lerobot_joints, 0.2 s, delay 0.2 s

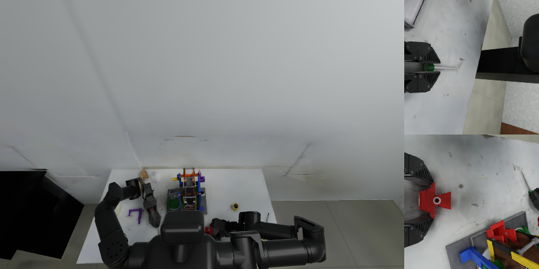R joints -19 -93 66 -153 -38 33 8, 179 -146 15, 10 52 -85, 98 -19 0, 60. L joints -80 39 -135 -65 50 -63 -87, 221 201 23, -79 -33 -52, -38 92 0, 15. Camera -91 -56 1232, 67 -3 -74, -2 -100 2
{"right_j1.pos": -18.5, "right_j2.pos": -92.9, "right_j3.pos": 65.7, "right_j4.pos": -153.3, "right_j5.pos": -38.4, "right_j6.pos": 32.7, "right_j7.pos": 7.9, "right_grip.pos": 56, "left_j1.pos": -80.0, "left_j2.pos": 38.9, "left_j3.pos": -134.6, "left_j4.pos": -64.6, "left_j5.pos": 49.6, "left_j6.pos": -62.6, "left_j7.pos": -86.6, "left_grip.pos": 14}

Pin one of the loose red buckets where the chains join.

{"right_j1.pos": -23.6, "right_j2.pos": -100.9, "right_j3.pos": 61.7, "right_j4.pos": -158.3, "right_j5.pos": -50.6, "right_j6.pos": 30.0, "right_j7.pos": 9.8, "right_grip.pos": 18, "left_j1.pos": -90.6, "left_j2.pos": 45.9, "left_j3.pos": -136.1, "left_j4.pos": -78.5, "left_j5.pos": 46.1, "left_j6.pos": -57.7, "left_j7.pos": -82.9, "left_grip.pos": 0}
